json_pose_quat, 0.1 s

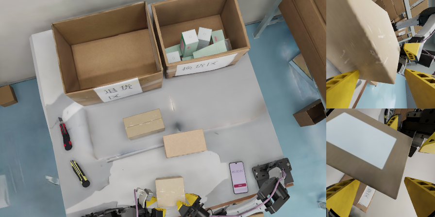R -3 17 176, 80 57 -19, -11 46 88, 94. L 1 132 175, -6 -91 -41, -49 -33 81, 94. Camera 175 63 1568, 18 -5 -98, -27 -96 0
{"right": {"position": [-0.003, 0.017, 0.176], "rotation": [0.413, 0.190, 0.748, 0.483], "gripper": 0.094}, "left": {"position": [0.001, 0.132, 0.175], "rotation": [0.533, 0.807, -0.228, 0.112], "gripper": 0.094}}

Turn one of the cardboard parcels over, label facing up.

{"right": {"position": [-0.023, 0.066, 0.192], "rotation": [0.346, 0.190, 0.745, 0.539]}, "left": {"position": [-0.023, 0.157, 0.197], "rotation": [0.563, 0.798, -0.159, 0.140]}}
